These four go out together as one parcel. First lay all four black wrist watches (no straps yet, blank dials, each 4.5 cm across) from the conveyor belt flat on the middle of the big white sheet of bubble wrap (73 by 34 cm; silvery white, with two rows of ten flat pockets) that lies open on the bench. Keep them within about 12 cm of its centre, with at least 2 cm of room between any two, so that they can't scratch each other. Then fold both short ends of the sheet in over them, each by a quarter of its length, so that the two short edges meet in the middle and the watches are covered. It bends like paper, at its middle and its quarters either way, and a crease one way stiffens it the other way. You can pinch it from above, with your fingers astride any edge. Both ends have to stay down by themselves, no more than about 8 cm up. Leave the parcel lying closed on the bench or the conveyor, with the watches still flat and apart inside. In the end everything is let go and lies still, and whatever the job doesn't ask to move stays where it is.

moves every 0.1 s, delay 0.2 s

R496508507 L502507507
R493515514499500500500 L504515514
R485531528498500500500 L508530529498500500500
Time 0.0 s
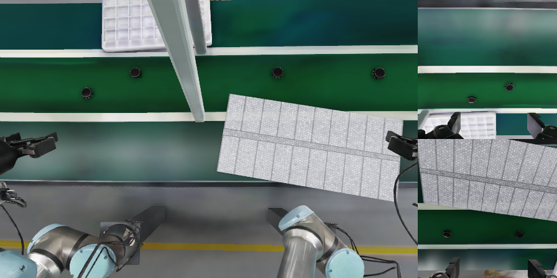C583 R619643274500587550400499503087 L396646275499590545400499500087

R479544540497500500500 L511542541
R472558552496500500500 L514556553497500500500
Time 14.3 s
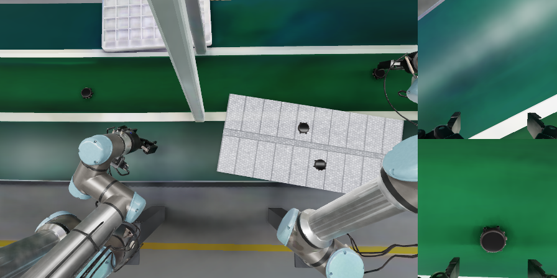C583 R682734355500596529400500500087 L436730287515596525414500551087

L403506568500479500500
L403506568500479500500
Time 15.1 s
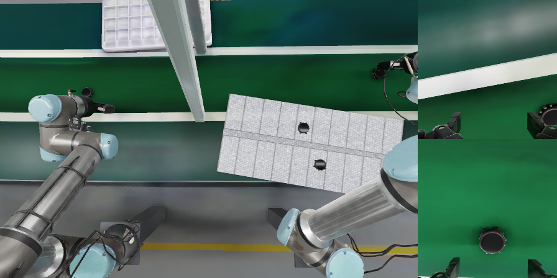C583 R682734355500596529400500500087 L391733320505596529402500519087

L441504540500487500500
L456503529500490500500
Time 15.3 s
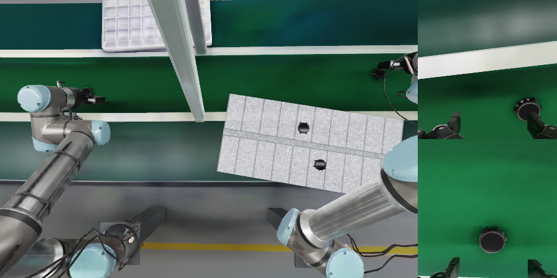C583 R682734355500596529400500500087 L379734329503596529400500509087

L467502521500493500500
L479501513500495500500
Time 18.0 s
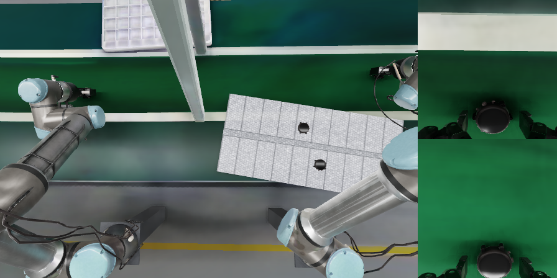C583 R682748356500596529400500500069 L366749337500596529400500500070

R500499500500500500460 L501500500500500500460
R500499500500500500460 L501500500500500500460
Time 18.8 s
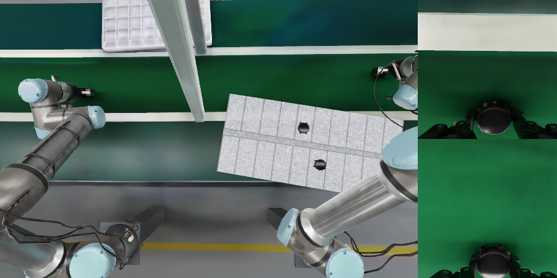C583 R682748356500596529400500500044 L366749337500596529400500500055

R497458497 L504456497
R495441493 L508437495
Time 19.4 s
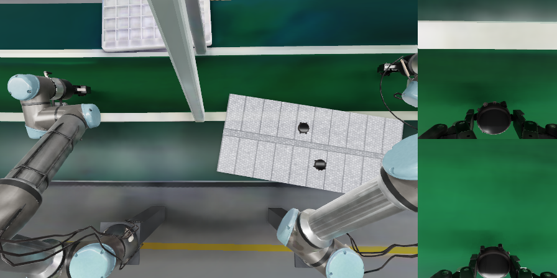C583 R680736353500596529400500500044 L369737335500596529400500501055

R441489418 L586486436500525500490
R439496414 L590493433500527500490
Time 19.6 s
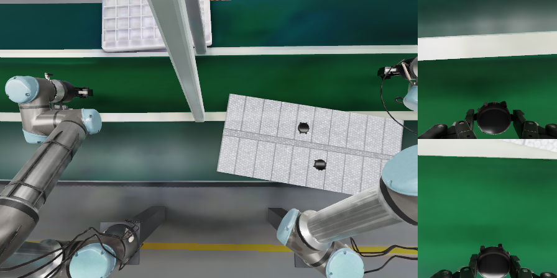C583 R675731346500596529400500500044 L376731330502596529400500508055

R437500412 L591496432500527500490
R437502412 L592498431500527500490
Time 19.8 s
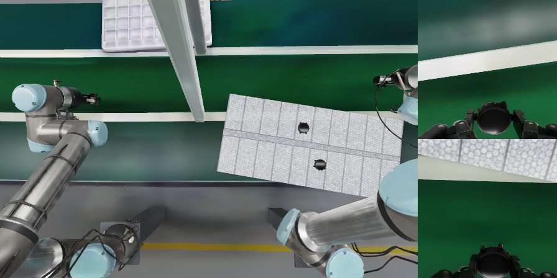C583 R668729336500596529400500500044 L386729322505596529402500519055

R436503411 L592499431500527499490
R436503411 L592499430500527499490
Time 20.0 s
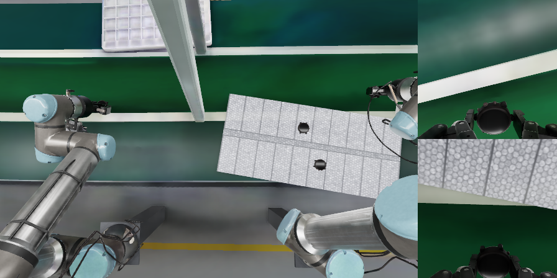C583 R660729326500596529400500500044 L398728314508596528404500530055

R436503411 L592500430500528499490
R436503412 L592500431501528500490
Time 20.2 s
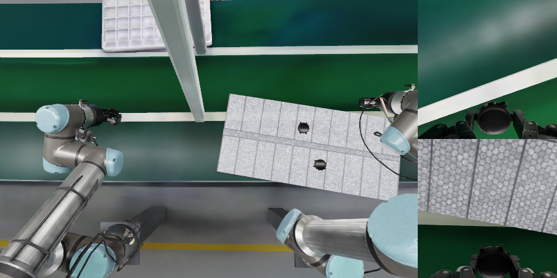C583 R652729315500596529400500500044 L409728306511596527408500540055

R440509416 L593500433501528500490
R443515421 L595500435501528500490
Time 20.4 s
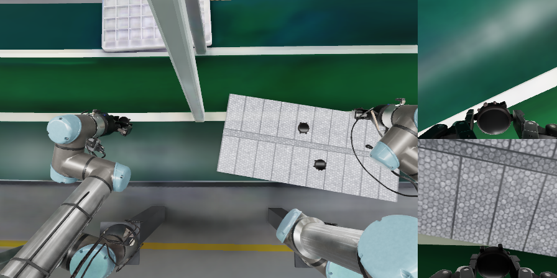C583 R644729304500596529400500500044 L420728297515596525414500550055

R454527436 L597500439500527500490
R463537449 L599500443500527500490
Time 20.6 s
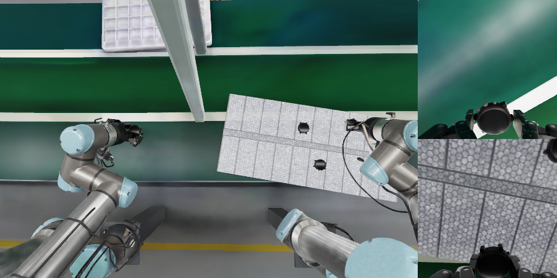C583 R637730294500596529400500500044 L432728289518596523420500560055

R476541466 L602500449500527500490
R485541478 L605500454500527500490
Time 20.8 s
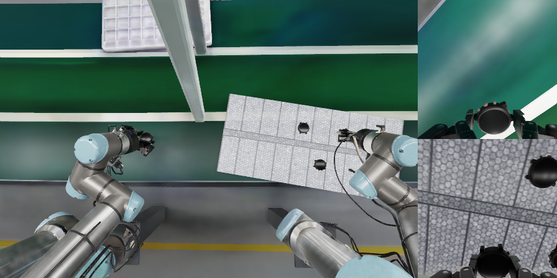C583 R630733285500596529400500500044 L444728282520596521428500569055

R492533488 L608501462500527500490
R496525493 L611501468500528500490
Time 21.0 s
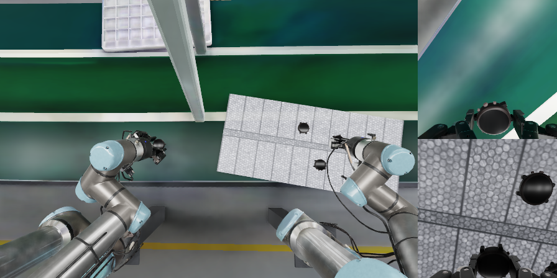C583 R627738281500596529400500500044 L456728276523596519436500577055

R498516497 L613501476500528500490
R499509498 L614501482500528500490
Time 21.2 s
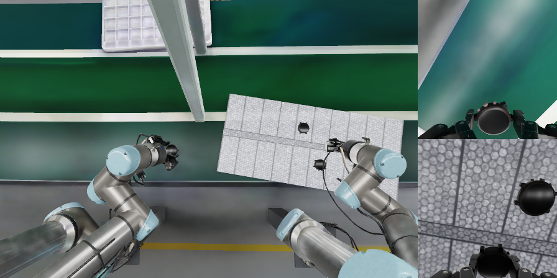C583 R626742279500596529400500500044 L469728271524596516445500584055

R500505499 L615501490500528500490
R500503500 L616502496500527500490
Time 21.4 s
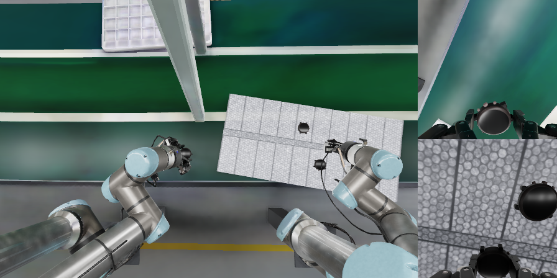C583 R625744278500596529400500500044 L486729267526596512458500591055

L615503502500527500490
L616503507500527500490
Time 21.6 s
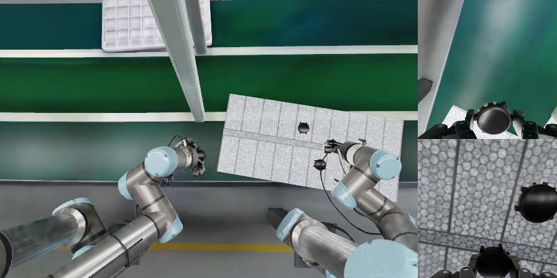C583 R625745278500596529400500500044 L496729266527596510466500594055

L615503510500522500490
L615503513500516500490
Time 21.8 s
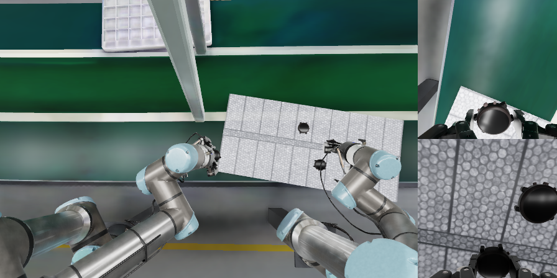C583 R625745278500596529400500500044 L510729266528596507477500597055

L615503514500510500490
L615503514500505500490
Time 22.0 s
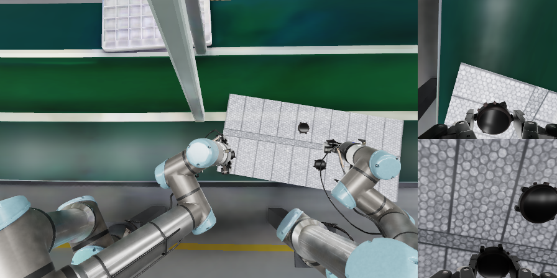C583 R625745278500596529400500500044 L524729268529596504487500599055

L614503515
L614503515
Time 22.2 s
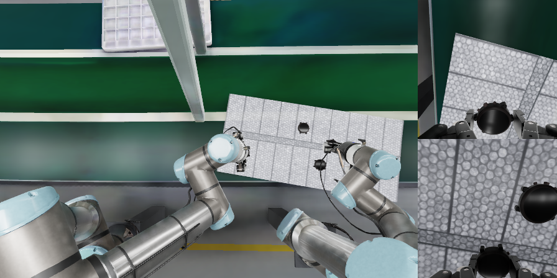C583 R625745278500596529400500500044 L538729269529596503492500600055

L608508514
L603513514
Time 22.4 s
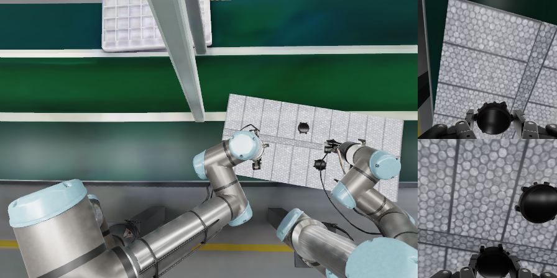C583 R625745278500596529400500500044 L552730271529596502493500600055

L585526511
L568537509
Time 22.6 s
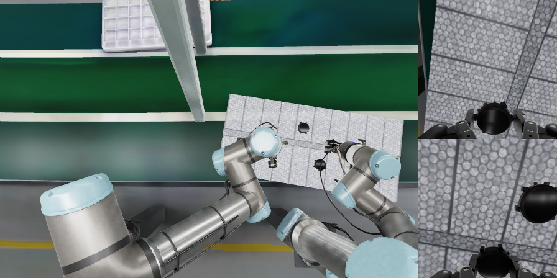C583 R625745278500596529400500500044 L565730273529596502493500600055

L546541506
L529543504
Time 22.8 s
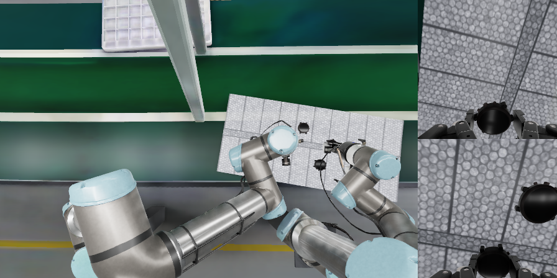C583 R625745278500596529400500500044 L576733275529596502493500600055

L516534502
L509526501
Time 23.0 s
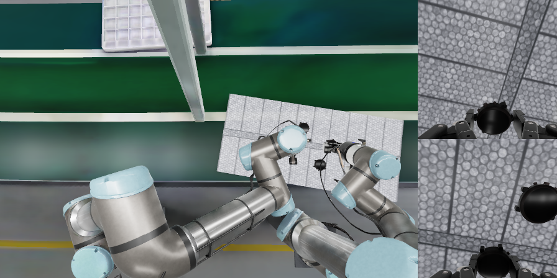C583 R625745278500596529400500500044 L583738275529596502493500600055

L504517501
L502510501
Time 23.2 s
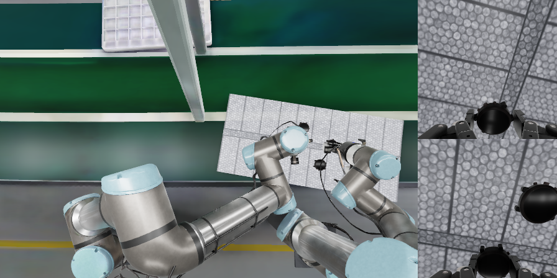C583 R625745278500596529400500500044 L585743276529596502493500600055

L501505501
L501502500
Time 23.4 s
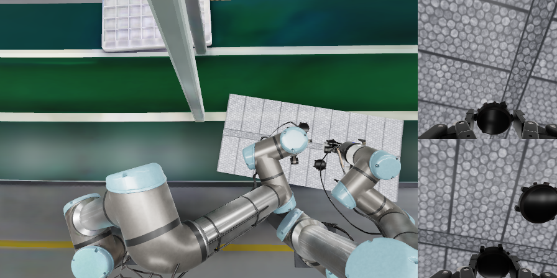C583 R625745278500596529400500500044 L585745276529596502493500600055

hold
hold
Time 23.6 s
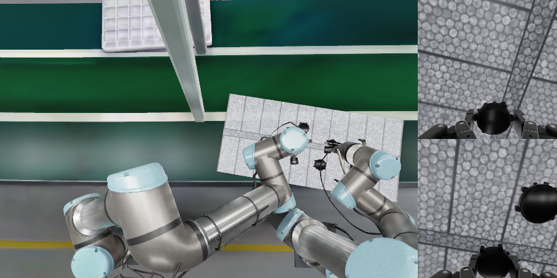C583 R625745278500596529400500500044 L586746276529596502493500600055

hold
hold
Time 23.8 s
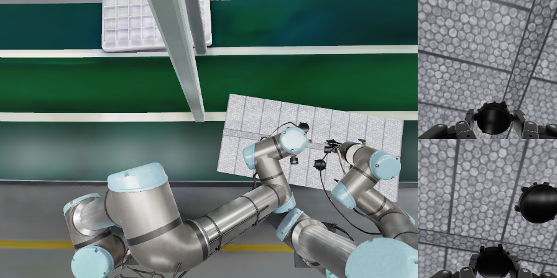C583 R625745278500596529400500500044 L586746276529596502493500600055

R500499500500500500530 L500499500500500500519
R500499500500500500530 L500499500500500500519
R500495500500500500530 L500496500500500500519
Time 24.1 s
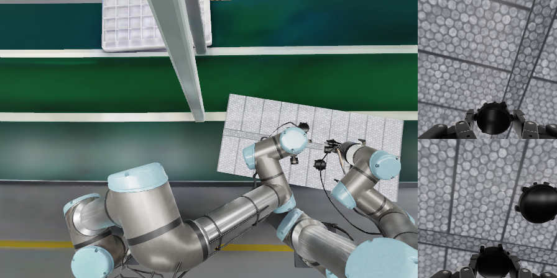C583 R625745278500596529400500500044 L586746276529596502493500600055

R500492500500500500530 L500492500500500500519
R502477500500501500528 L498477500499498500518
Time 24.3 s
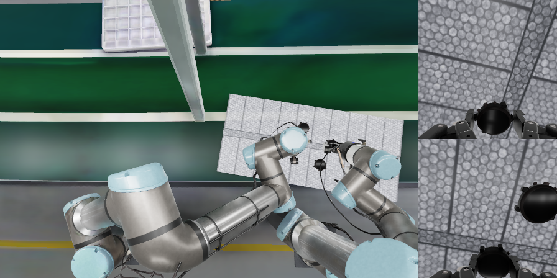C583 R625745278500596529400500500045 L586746276529596502493500600056

R504463500499501500512 L496461501499497500500
R526453499496503500500 L474450502497482503500
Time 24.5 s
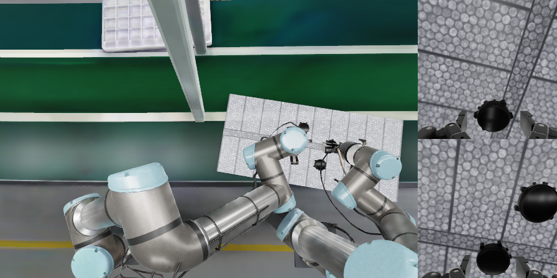C583 R625744278500596529400500500068 L586745276529596502493500600073

R548447498493504501500 L453445504495469505500
R572461497490505501500 L427459506493457508500
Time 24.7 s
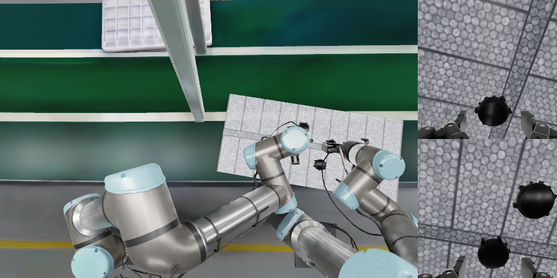C583 R626740278500596529400500501074 L585742276529596502492500600074

R590475496488506501500 L407475507492449509500
R602490495487507501500 L395489508491444510500
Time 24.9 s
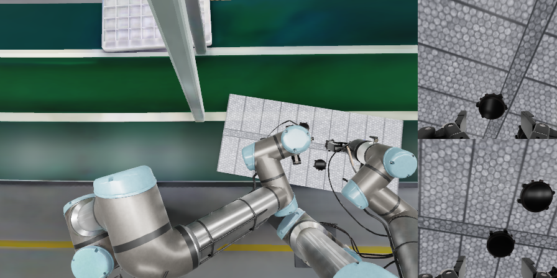C583 R631734278500596527400500502074 L581735276527596503481502598074

R609500494487507501500 L388499508491442510500
R611505494487507501500 L386504508491442511500
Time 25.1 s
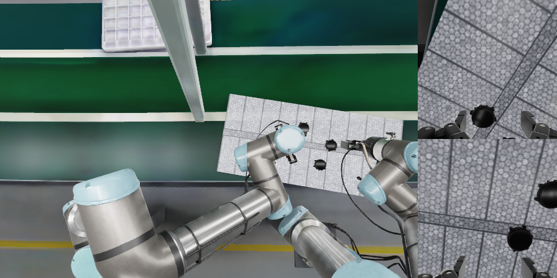C583 R641730278501597522400500505074 L571731277522597505461504592074

R612508494487507501500 L385507508491442511500
R605509494488507502500 L393507507491446510500
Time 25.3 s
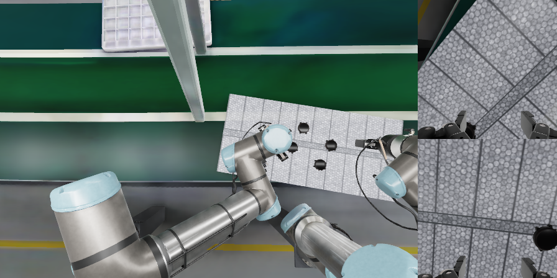C583 R654730278501599517400500508074 L558731278517598506440505580074

R597509495489506502500 L401507506492450509500
R582508496490505501500 L416506504493458508500
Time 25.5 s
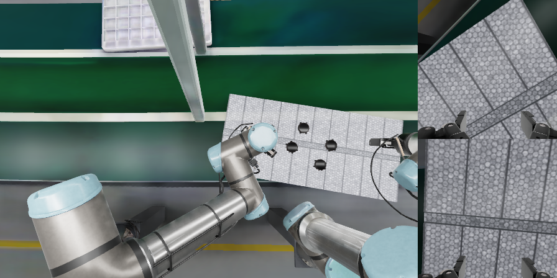C583 R667731277501599511401500511074 L544732279511599505423505563074

R569507496492504501500 L429505504494464507500
R551505497494503501500 L447503502496474505500
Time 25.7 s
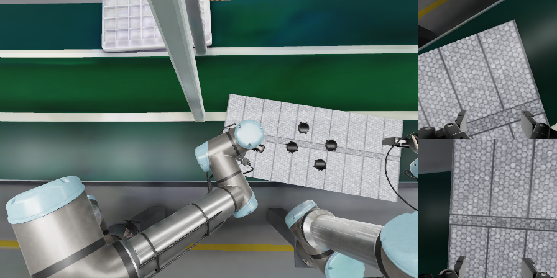C583 R679732277500600507401500513074 L532733280506600504411504545074

R537504498495503501500 L461502502497481504500
R523503498497502500500 L475501501498488502500
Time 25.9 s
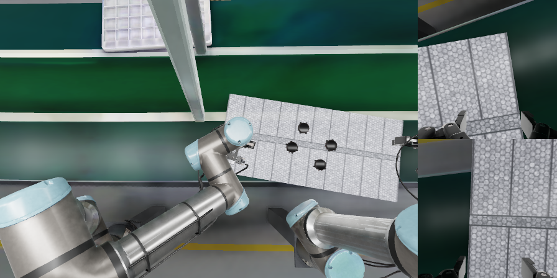C583 R688732276500600503401500515074 L523733280502600502405502530074

R513502499 L485501501499493501500
R507502499 L491500500499496500500
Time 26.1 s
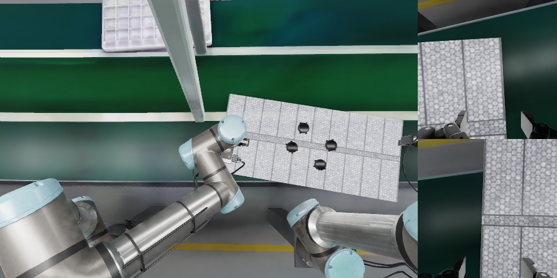C583 R693733276500600501401500516074 L518734280500600501402500522074

R503501499 L495500500
L497499500
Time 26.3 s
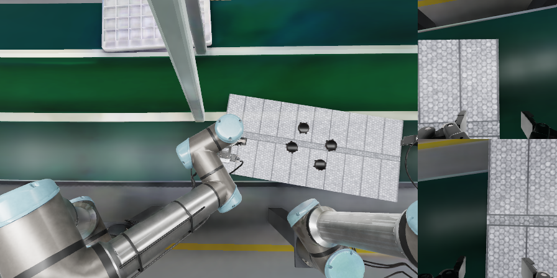C583 R695733276500600500401500517074 L516734280500600500402500518074

L498499500
hold
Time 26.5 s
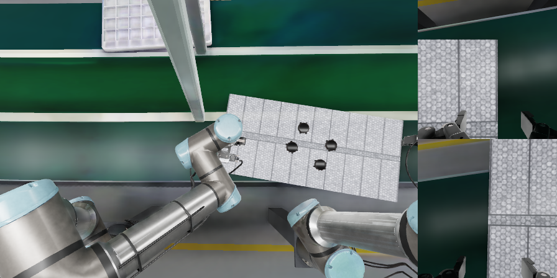C583 R696733276500600500401500517074 L516734280500600500402500517074

hold
hold
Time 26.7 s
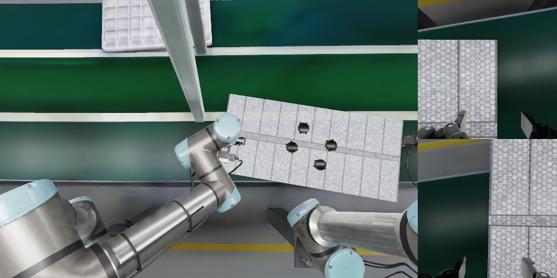C583 R696733276500600500401500517074 L516734280500600500401500517074

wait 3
R500508500500500500460 L500508501500500501460
R500516500500500500460 L499516501500500501460
